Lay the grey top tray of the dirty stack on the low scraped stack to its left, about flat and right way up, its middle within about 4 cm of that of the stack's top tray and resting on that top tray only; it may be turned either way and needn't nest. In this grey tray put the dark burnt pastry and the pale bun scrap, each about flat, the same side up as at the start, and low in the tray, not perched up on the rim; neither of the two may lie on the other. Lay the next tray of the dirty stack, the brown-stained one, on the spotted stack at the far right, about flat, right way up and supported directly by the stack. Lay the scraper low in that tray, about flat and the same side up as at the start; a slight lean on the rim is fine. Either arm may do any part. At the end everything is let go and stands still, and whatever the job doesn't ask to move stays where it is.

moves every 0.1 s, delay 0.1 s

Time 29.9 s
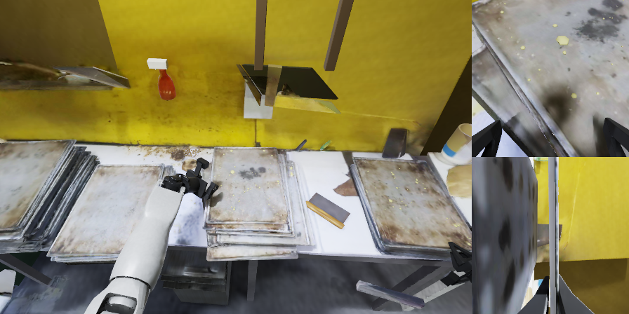C545 R677694338484501599498400501006e641626212 L469687404547564561579501439089e441638263 E500544

R521515503495502501494 L497501500
R512507503490502500514 L497501500
R506503502482502499512 L498501500
R505500498478501497523
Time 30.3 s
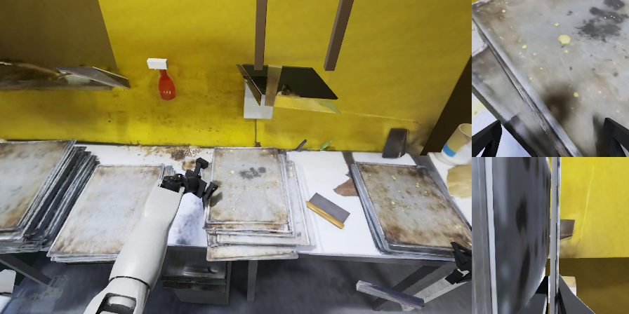C545 R681698341484511598498401511012e641626217 L468687404547564561579501439089e441638263 E500544

R510501492477501496514e521480476
R507505494477501496520e517482484
R504506495477501497514
R501507496477500497520
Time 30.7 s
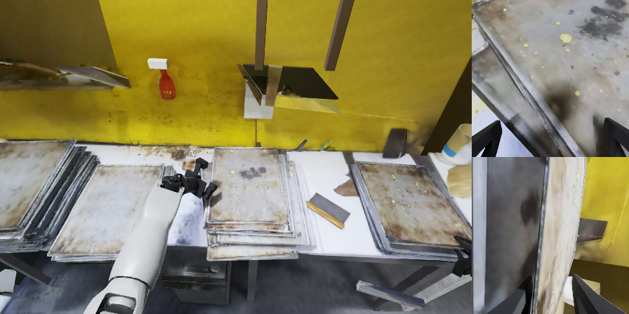C545 R683697342487540591494408539038e649618210 L468687404547564561579501439089e441638263 E500544

R503504499478500497513
R505504499478501497518
R504503502478501497512
R502502504478501497517
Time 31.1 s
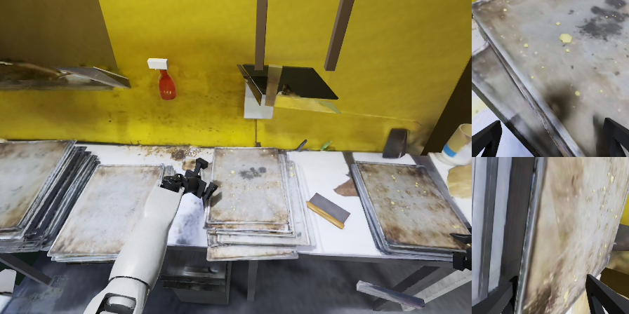C545 R683699342489566575489425565061e653613212 L468687404547564561579501439089e441638263 E500544

R502502505478501497511
R503504502478501497515
R503507498478501497510
R504507491486501499506
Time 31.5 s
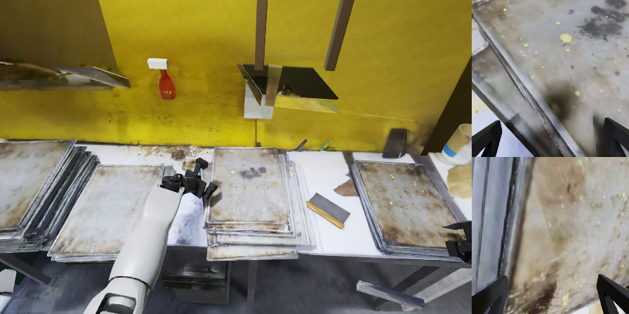C545 R682699345492584554485446583080e654611220 L468688404547564561579501439089e441638263 E500544

R504504487494502500500
R504508474496501501500
R506511466494501500500
R506511471494501500500
